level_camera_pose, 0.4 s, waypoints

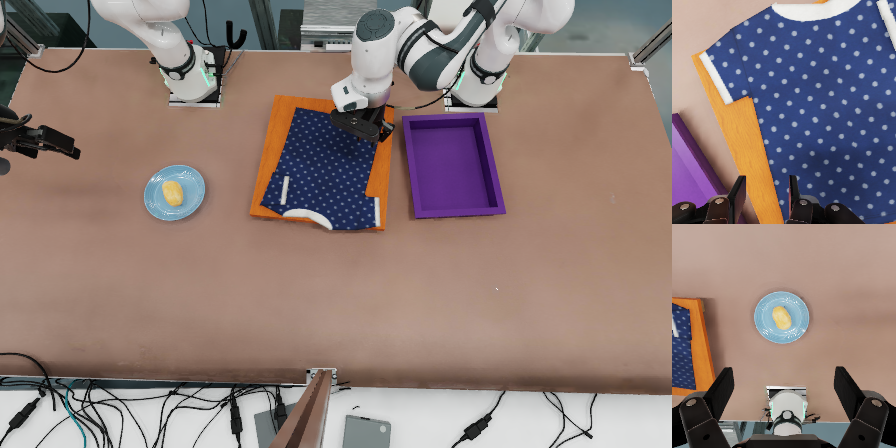R -573 606 356, 5 99 13, -100 4 6, 89. L 79 812 521, 2 100 -6, -87 5 50, 40. Camera 1050, -1 95 32, 100 1 0
R357652339505599513400504506089 L520703380502600494413505550040

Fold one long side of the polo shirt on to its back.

L524700377500600500411500545040
